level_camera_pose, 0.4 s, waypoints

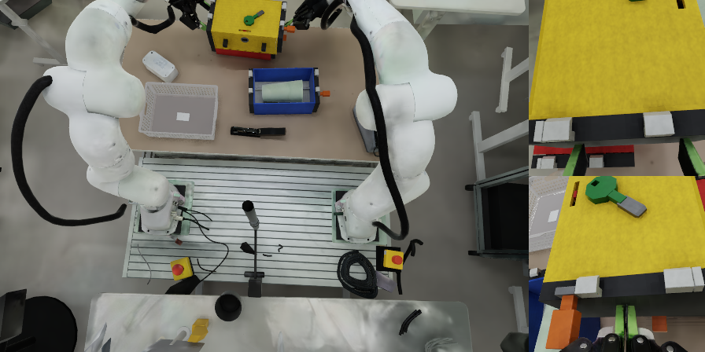R 85 955 768, -77 63 -8, 11 25 96, 0. L -205 959 798, 65 76 -7, -11 0 -99, 78. Camera 1164, 0 98 22, 100 0 0
R521739442423563492511525596000 L449740450565576493489500401078

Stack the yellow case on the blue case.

R523738432421562495514526596000 L460739437567574491487500401077
